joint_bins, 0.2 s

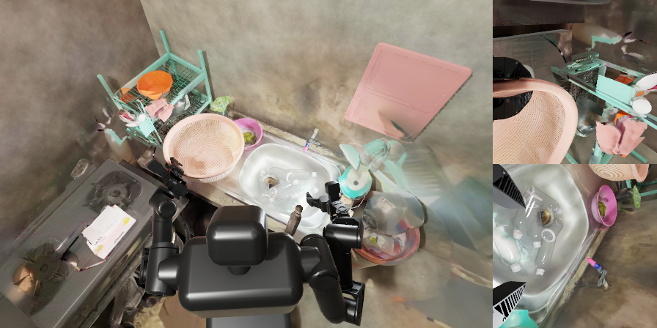R joints 24 -16 -31 -153 -6 72 39, 372 -348 185, 79 18 -58, 25 -97 4, 94. L joints -7 19 3 -125 72 36 67, 540 322 215, 82 29 -50, 51 -76 41, 12. Camera -141 -29 1320, 51 0 -86, -5 -100 -2

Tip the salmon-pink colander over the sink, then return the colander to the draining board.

128 128 128 128 128 128 128 255 127 135 121 145 124 113 114 0
